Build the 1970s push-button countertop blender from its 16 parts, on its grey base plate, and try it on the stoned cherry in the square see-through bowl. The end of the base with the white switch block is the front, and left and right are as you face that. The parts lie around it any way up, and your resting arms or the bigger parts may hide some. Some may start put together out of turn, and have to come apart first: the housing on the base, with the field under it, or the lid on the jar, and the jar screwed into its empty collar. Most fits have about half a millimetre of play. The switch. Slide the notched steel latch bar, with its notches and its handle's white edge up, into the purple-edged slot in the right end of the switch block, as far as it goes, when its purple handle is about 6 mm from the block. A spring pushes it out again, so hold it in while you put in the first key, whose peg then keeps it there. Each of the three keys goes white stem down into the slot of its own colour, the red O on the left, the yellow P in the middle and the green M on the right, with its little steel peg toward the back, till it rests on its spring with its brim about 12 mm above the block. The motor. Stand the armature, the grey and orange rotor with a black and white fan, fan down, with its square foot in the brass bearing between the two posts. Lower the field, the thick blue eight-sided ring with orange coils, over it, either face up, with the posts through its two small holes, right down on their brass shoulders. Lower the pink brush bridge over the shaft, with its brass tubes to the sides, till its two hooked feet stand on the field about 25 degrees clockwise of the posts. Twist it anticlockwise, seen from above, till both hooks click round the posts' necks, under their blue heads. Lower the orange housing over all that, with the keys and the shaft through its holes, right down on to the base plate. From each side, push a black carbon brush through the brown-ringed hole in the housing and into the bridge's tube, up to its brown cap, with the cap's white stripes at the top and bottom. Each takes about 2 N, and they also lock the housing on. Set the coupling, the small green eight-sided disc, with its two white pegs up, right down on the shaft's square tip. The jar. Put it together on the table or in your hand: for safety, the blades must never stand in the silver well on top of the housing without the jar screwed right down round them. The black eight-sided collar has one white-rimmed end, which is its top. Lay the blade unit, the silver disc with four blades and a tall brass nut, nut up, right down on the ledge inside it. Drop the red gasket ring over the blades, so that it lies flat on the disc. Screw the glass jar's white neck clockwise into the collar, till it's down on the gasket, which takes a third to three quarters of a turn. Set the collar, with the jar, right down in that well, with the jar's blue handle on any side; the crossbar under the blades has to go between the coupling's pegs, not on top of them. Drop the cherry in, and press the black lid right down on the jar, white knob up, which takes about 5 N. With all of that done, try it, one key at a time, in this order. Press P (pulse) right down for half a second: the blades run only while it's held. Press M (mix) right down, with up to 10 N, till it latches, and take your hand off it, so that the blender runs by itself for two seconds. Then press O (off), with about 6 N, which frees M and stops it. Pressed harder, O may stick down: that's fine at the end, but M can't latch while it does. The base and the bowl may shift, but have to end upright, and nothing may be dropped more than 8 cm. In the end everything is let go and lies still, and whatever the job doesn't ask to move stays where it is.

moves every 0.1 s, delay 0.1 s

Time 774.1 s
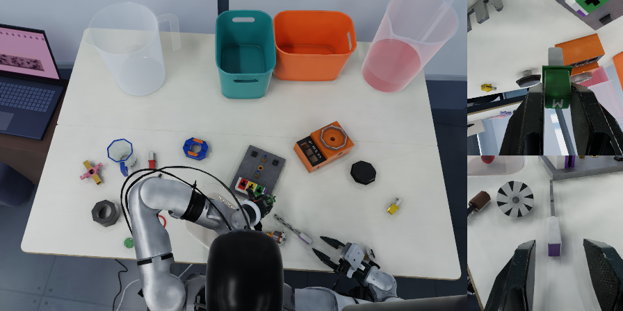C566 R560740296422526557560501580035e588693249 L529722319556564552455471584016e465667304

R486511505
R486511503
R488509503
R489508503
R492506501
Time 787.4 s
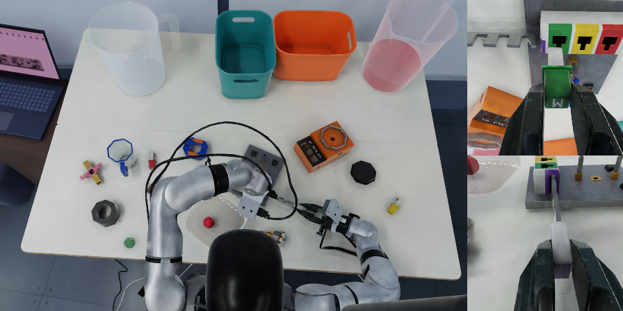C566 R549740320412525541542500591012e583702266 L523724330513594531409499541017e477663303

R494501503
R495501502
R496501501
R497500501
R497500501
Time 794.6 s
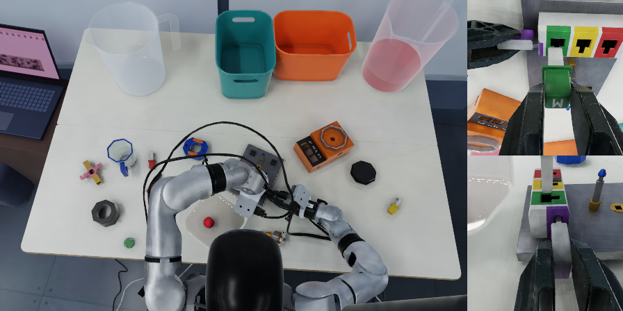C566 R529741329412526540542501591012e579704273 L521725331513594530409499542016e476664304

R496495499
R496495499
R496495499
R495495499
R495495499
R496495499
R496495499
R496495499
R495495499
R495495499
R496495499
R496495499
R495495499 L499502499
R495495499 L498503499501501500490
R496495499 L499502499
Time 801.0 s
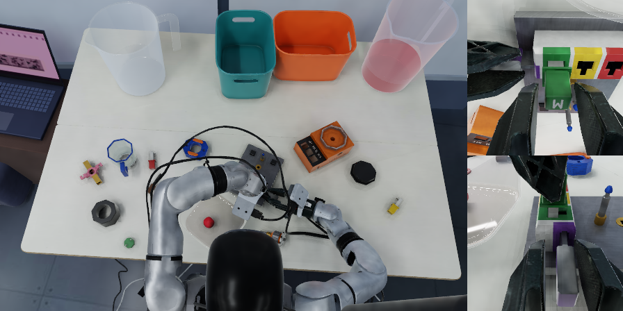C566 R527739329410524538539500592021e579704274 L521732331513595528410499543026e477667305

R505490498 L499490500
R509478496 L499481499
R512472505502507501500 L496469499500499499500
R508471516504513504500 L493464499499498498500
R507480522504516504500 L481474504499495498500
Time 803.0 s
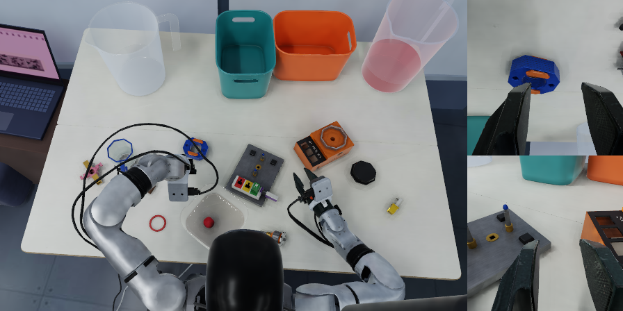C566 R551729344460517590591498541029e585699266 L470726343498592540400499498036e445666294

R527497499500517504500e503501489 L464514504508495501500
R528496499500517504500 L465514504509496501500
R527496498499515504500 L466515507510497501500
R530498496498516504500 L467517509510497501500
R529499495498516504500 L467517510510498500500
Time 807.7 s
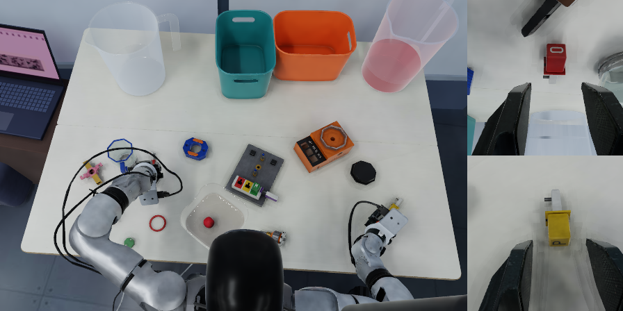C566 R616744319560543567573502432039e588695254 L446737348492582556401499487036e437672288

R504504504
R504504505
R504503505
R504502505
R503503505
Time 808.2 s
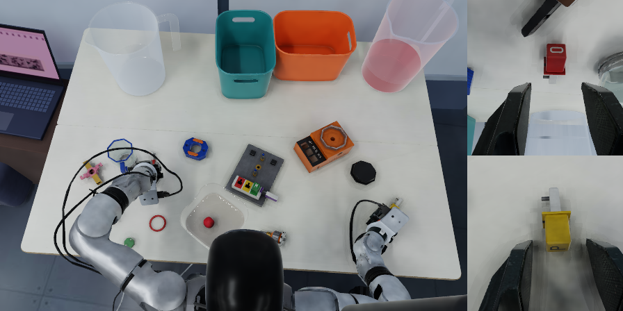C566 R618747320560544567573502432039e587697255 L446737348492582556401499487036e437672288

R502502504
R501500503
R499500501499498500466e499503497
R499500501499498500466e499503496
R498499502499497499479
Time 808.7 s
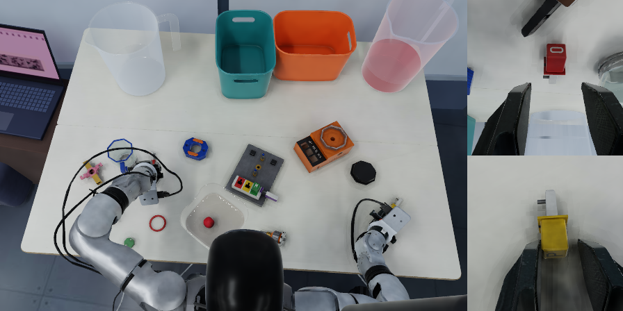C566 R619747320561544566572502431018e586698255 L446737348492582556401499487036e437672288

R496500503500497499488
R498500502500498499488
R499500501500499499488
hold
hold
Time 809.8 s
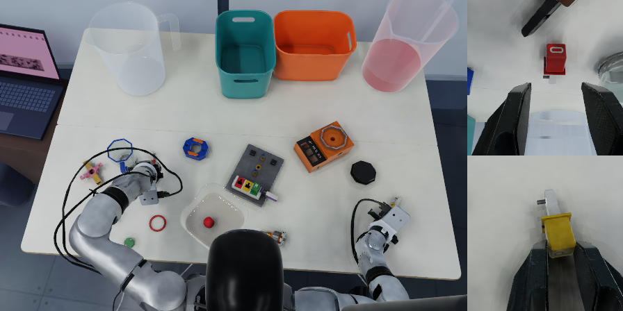C566 R619746321560544567575500434018e586698255 L446737348492582556401499487036e437672288

R488454525515498496490
R482450532519496492490
R480444536521494487490
R476445534521494486490
R473448532519494486490
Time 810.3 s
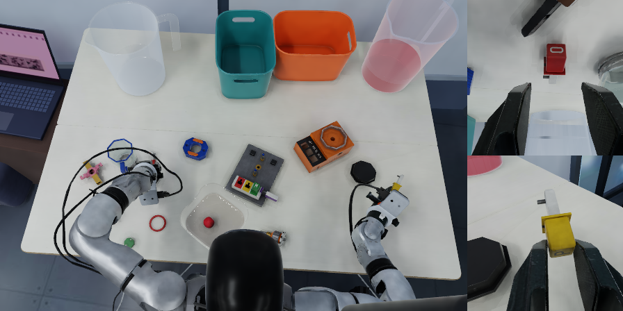C566 R613727332560522577579504438018e587695257 L446737348492582556401499487036e437672288

R470447529518493485490
R468447527518492484490
R465449523516492483490
R463449521516492483490
R462450518515492482490e493505515
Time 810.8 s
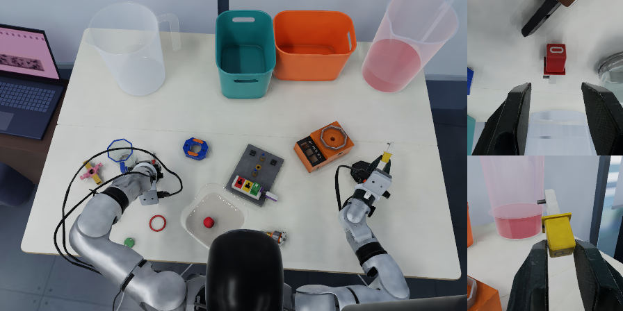C566 R600705346552489585585498448018e586697264 L446737348492582556401499487036e437672288

R459451516514492482490e493505516
R458449513514492481490
R457447510515492481490
R456453506514491481490
R454457504512491481490
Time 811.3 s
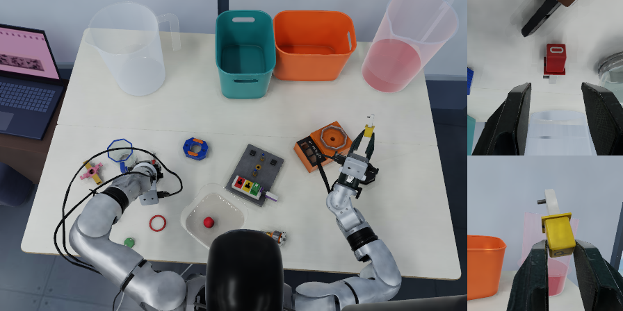C566 R583685353534461585588482457018e583698271 L446737348492582556401499487036e437672288

R454459501511491481490
R453461499511490481490
R453464495511490481490
R454465493511490480490
R455469491510490481490
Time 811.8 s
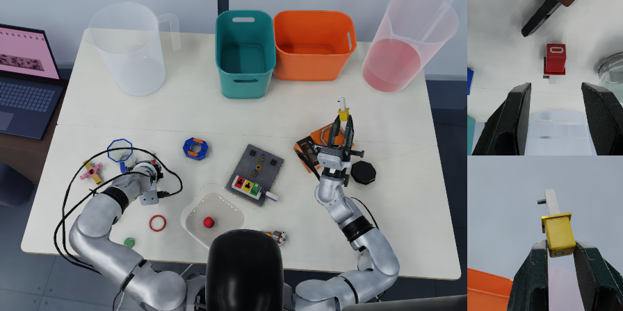C566 R562668354505442581584459465018e582694277 L446737348492582556401499487036e437672288

R458472489509491481490
R470479491507493487490
R470481489507493486490
R467480487508492484490
R474483488506493488490
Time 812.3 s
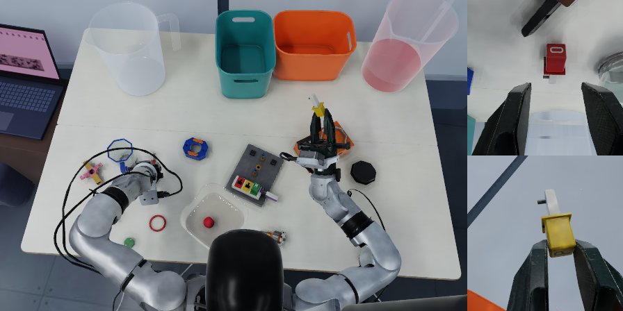C566 R549661352484437576577443470017e582691279 L446737348492582556401499487036e437672288

R473485487506493487490e500497501
R469485484507491485490e500496501
R465484480509490482490
R465486479509490481490
R476489484507492488490
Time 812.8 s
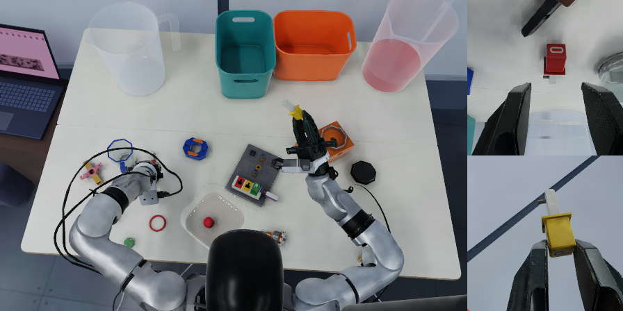C566 R536657347460440569564428474017e582689279 L446737348492582556401499487036e437672288

R479493485506493489490
R480494485505493489490
R480494485506493488490
R485494488505494492490
R488495490504495494490
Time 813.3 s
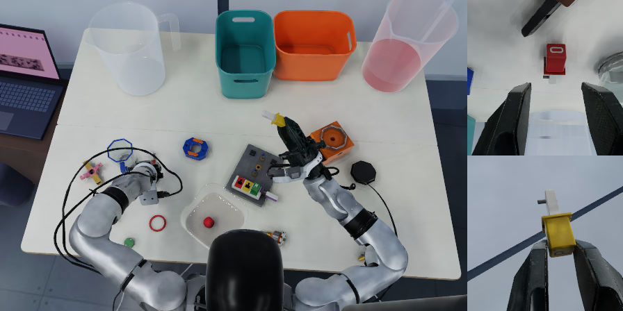C566 R527657342443445561552418474017e583686279 L446737348492582556401499487036e437672288

R490495491504496494490
R490495490504496494490
R491495490504495495490
R491495490503495495490
R491495491503496495490
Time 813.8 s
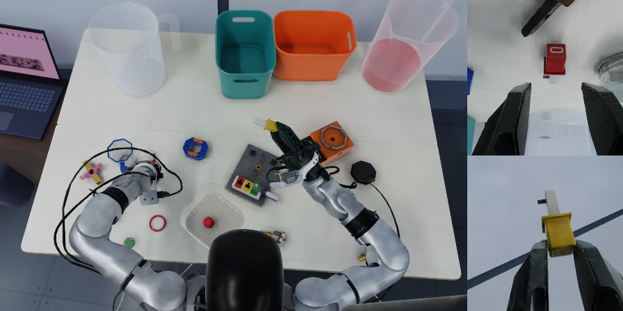C566 R523658340435449557545414475017e583685279 L446737348492582556401499487036e437672288

R493495493503497496490
R494495494503497498490
R496494495502498499490
R498493496
R499493497
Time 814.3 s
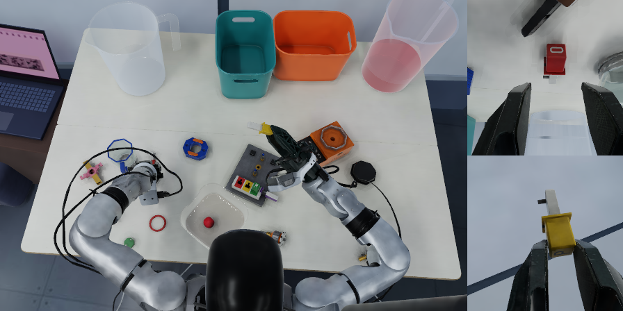C566 R521658338431452554541412475017e583684279 L446737348492582556401499487036e437672288

R499493497
R499493497
R500494498
R500496499
R500497499
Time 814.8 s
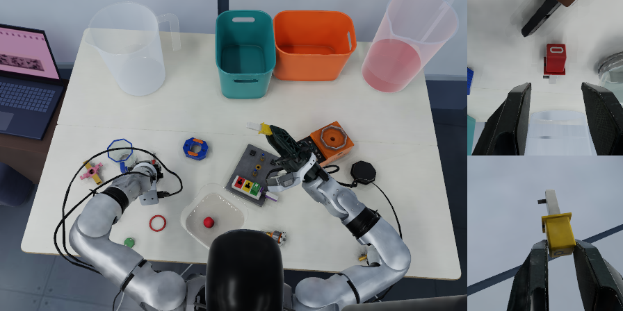C566 R520657338431452554540412474017e583683279 L446737348492582556401499487036e437672288

hold
hold
R493503494502496494490
R485508487505493486490
R481513484507492480490
R480520484507492478490
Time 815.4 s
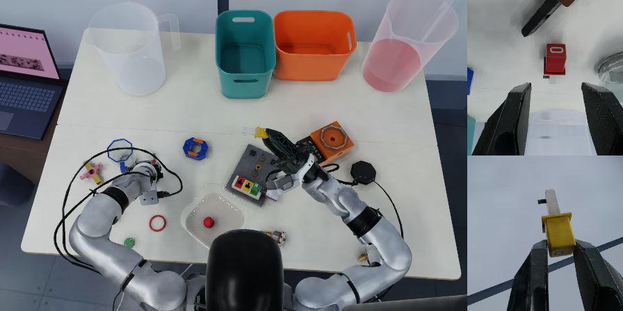C566 R516657334422458546533410473017e583682279 L446737348492582556401499487036e437672288

R482522485507492478490
R484524486508492478490
R487526488508492477490
R489528489508492477490
R491530491508493477490
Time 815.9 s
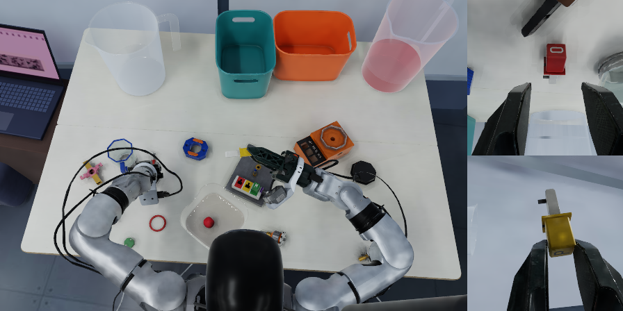C566 R509664327408478532510406467017e582679280 L446737348492582556401499487036e437672288

R492532492508493478490
R493533494508492478490
R495534495508492478490
R497535497508493478490
R499536498508493478490
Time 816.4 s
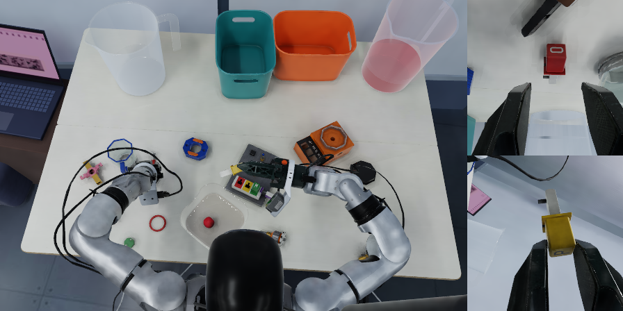C566 R506675323402506519487411455017e580677283 L446737348492582556401499487036e437672288

R500535500509493478490
R502535502510494478490
R504535504510494478490
R505535505510494479490
R506535507510494479490e489503511
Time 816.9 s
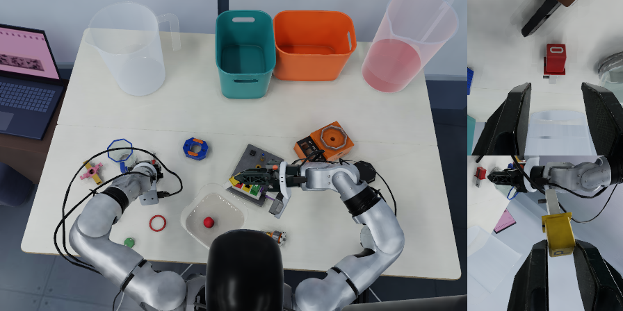C566 R505690322407536509466428440017e577676288 L446737348492582556401499487036e437672288

R507535508511494479490e489503511
R507531510512494479490
R509531512513494479490
R509531513513494480490
R510532514513494479490
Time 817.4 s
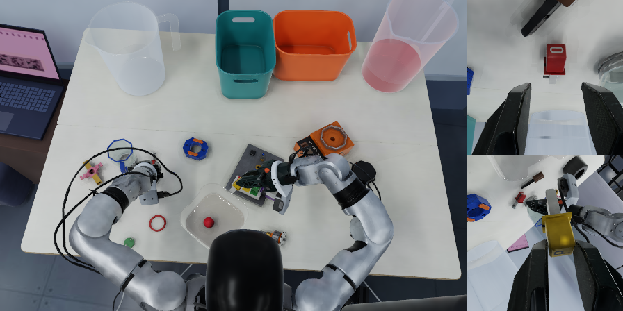C566 R507701324419558507456448427017e573676292 L446737348492582556401499487036e437672288

R510530515514494479490
R511529516514494480490
R511529517515495480490
R510528517515494481490
R508525516515494483490
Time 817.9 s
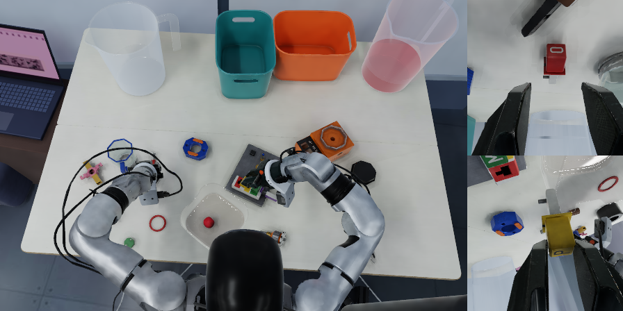C566 R511713329437577512452475416017e569675295 L446737348492582556401499487036e437672288

R508521515514495485490
R507517512512496487490
R505511510509497491490
R504510508506498494490e497491501
R503509507505499496490e498490500
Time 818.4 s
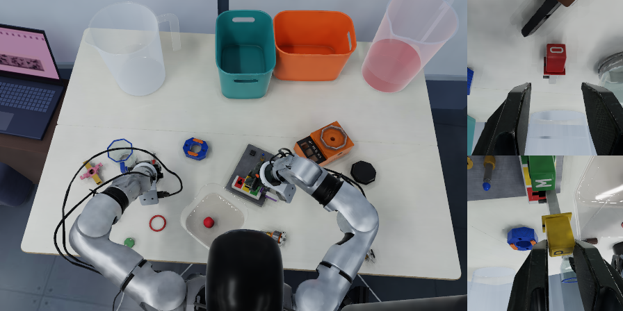C566 R513720333451585520456495411017e566675296 L446737348492582556401499487036e437672288

R502511504503500497490
R501513501
R501510502501499498490
R500511501
R501508502
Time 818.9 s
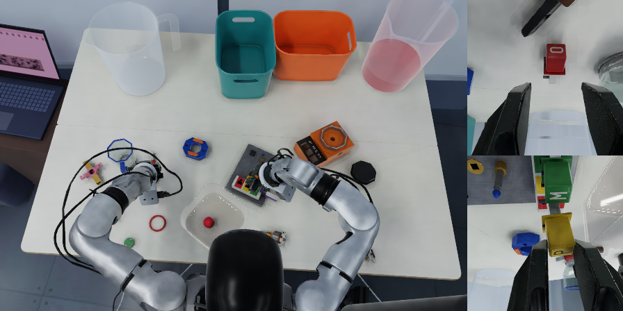C566 R513724334453586522456499410017e566673296 L446737348492582556401499487036e437672288

R502505503e498496500
R502503504503500498490e498494500
R502502503
R501502501
hold
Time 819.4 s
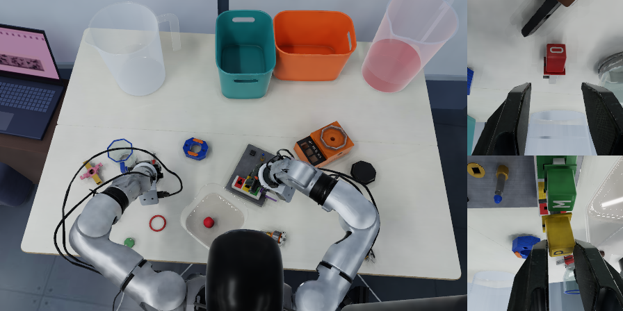C566 R514725334454586523457501410017e566673296 L446737348492582556401499487036e437672288

hold
hold
hold
hold
R499501499
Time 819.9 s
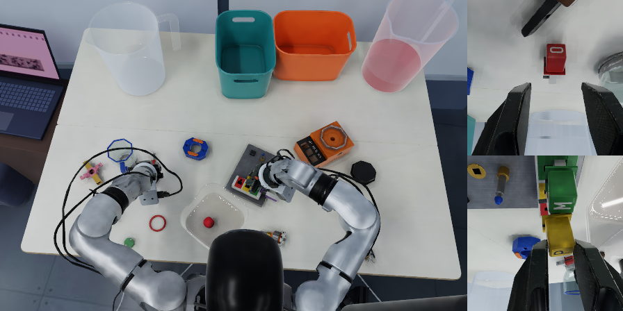C566 R514725334454586523457501410017e566672296 L446737348492582556401499487036e437672288

R498501498500501500490
R498501497
R498501496
R499503497
R500506498
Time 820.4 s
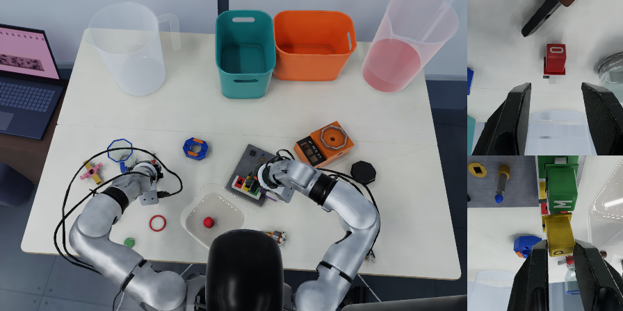C566 R514725335455586525456502410017e565673296 L446737348492582556401499487036e437672288

R500507499
R499507500
R500505500
R501504501e498495500
R501504500e498495500
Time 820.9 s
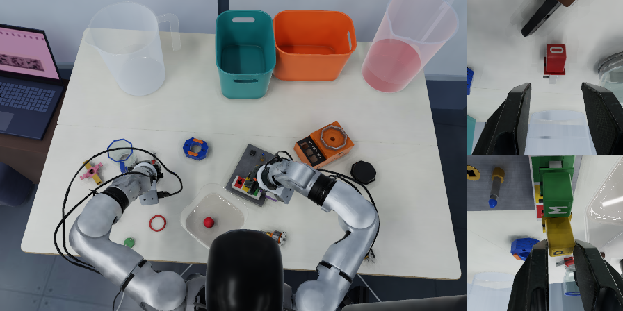C566 R513727334454586524456501410017e565673297 L446737348492582556401499487036e437672288

R501504500
R501504499
R502504499
R502504498
R502503498
R502503498
R502503498
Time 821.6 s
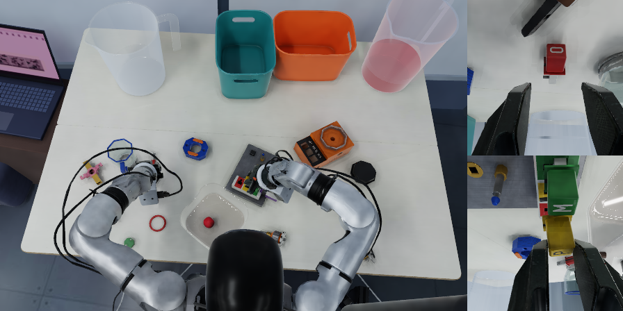C566 R513727335454585524456502410017e565672297 L446737348492582556401499487036e437672288

R502503498
R501503498
R502503498
R502503498
R501503498
R501500499
R501498500500500500490
R502498498500500501490
R503498496500500503490
R502498496
R500498498
R499500499
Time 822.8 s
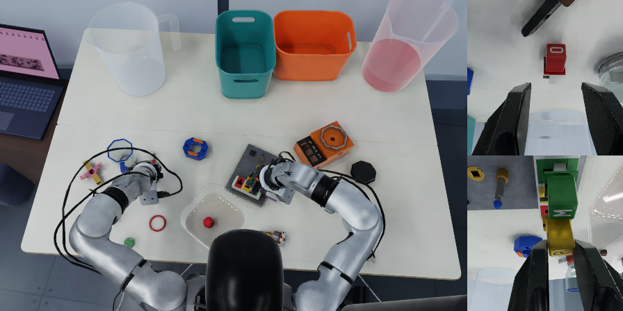C566 R514726334452584525455501411017e567672296 L446737348492582556401499487036e437672288

R499502499
R499503499
R499505499
R500504499
R501504498e498497501
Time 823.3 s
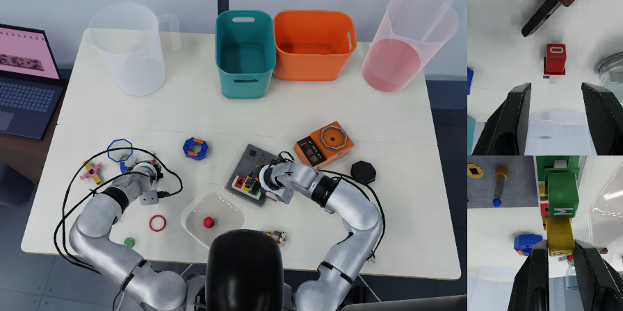C566 R513727335451583526455501411017e567672296 L446737348492582556401499487036e437672288

R501504498
R501504497
R501504497
R502504497
R501504497
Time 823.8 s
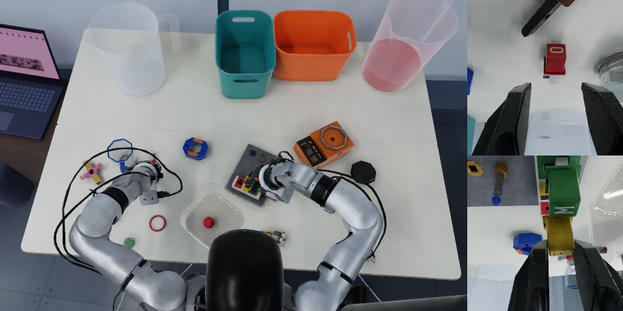C566 R513727335450583526455502410017e566672296 L446737348492582556401499487036e437672288

R501504497
R502504497
R502504497
R502504497
R502504497
R502504497
R501501499499500499490
R500498500500500500490
R501498498499500499490
R502498496498500498490
R502498496
R502498497
R501500498
R501502499
R501503500
R501504500
R500504499
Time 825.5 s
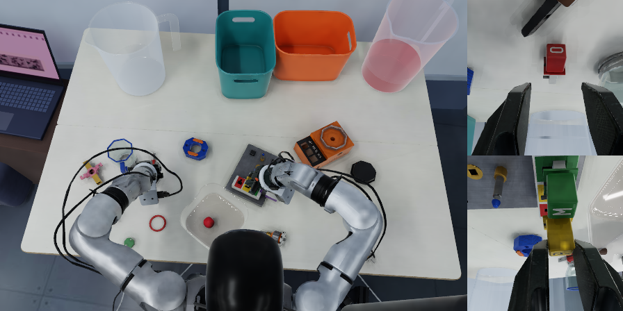C566 R513727335451584525455501411017e566671296 L446737348492582556401499487036e437672288

R501504499
R502504498
R502504498
R502504498
R502504498
R502504498
R502504498
R502504498
R502504498
R502503498
R502503498
R502503498
R501499499
R500494500500500500490
R500495500
R500495500
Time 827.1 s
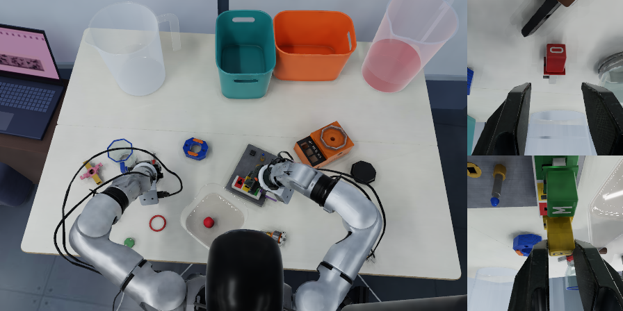C566 R513727335451584525455501411017e566671296 L446737348492582556401499487036e437672288

R500495501
R500495501
R500495501
R500495501
R499495501
R499496501
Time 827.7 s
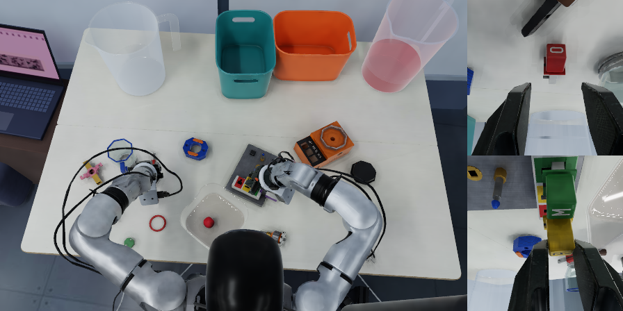C566 R514727334452584525455500411017e566671296 L446737348492582556401499487036e437672288

R498496501
R498496502
R498497501
R498498501
R499499501
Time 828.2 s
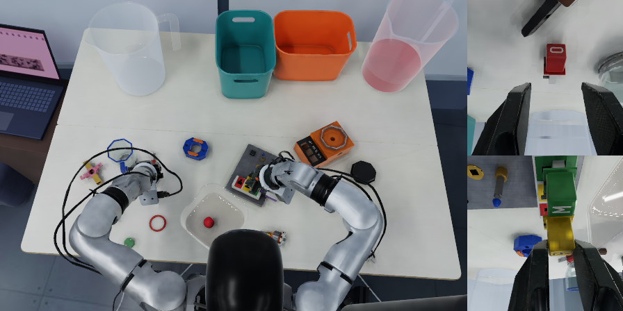C566 R514726334452584525455500411017e566671296 L446737348492582556401499487036e437672288

hold
hold
hold
hold
R500499499502500505490
R500498498504499510490
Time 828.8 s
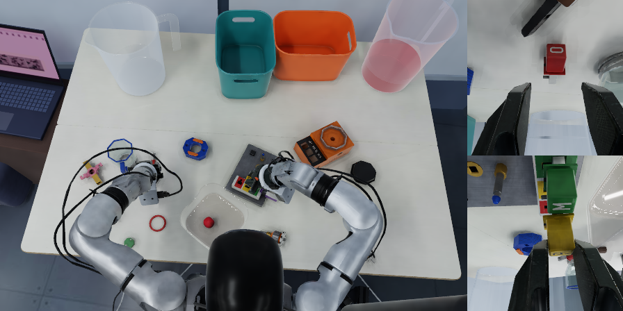C566 R513725335451583525455500411017e567671295 L446737348492582556401499487036e437672288

R499499497504499509490
R497500499503498504490
R498500501503498500490
R501502501
R501502501
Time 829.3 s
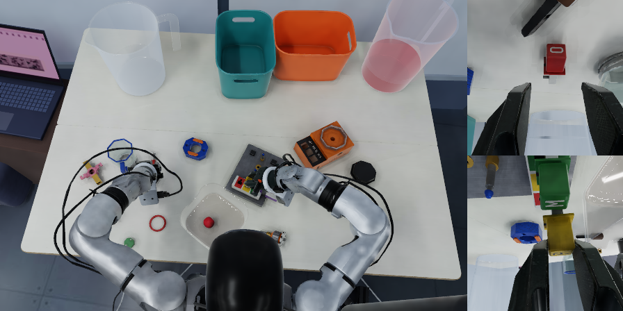C566 R513725334443577527455498411017e570672293 L446737348492582556401499487036e437672288

R501502501
R501502501
hold
hold
hold
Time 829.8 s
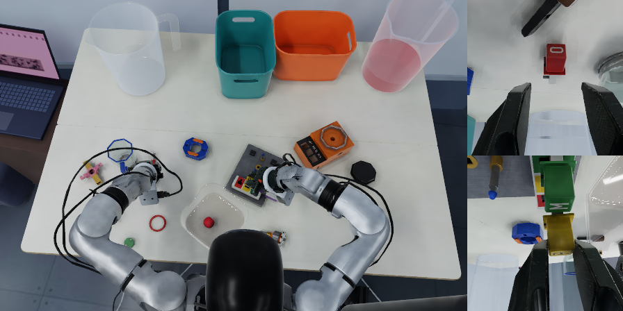C566 R513725334444578528455500410017e570673293 L446737348492582556401499487036e437672288

hold
R501503500
R501505500499500499490
R501506500
R501506501
R502505502
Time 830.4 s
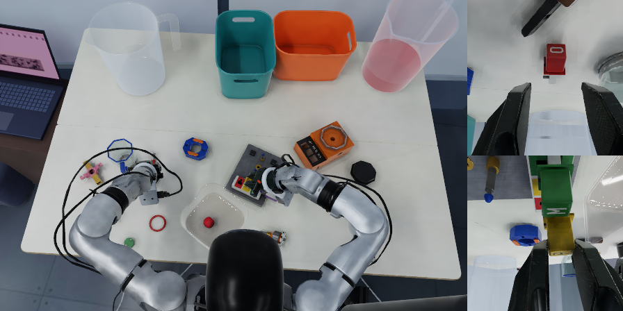C566 R513726334444578527456500410017e570673294 L446737348492582556401499487036e437672288

R502503502
R502502501
R502501500
R502501500
R502501500
R502501500
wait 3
R502504500
